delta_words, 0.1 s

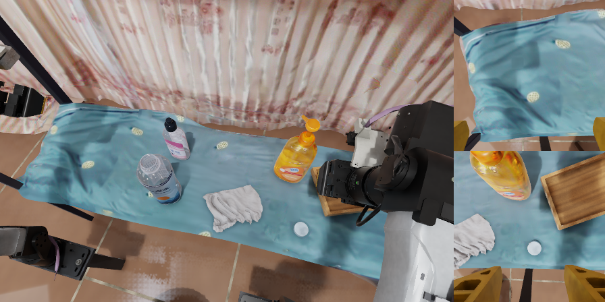R 220 425 164, 6 92 39, 98 3 -20, 48. L -457 400 348, 10 88 46, 97 1 -24, 94. Camera 702, 0 87 48, 100 0 0

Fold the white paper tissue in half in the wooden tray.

R left 30 down 22 near 8 tipnear 2 ccw 6 tipright 1 close 8
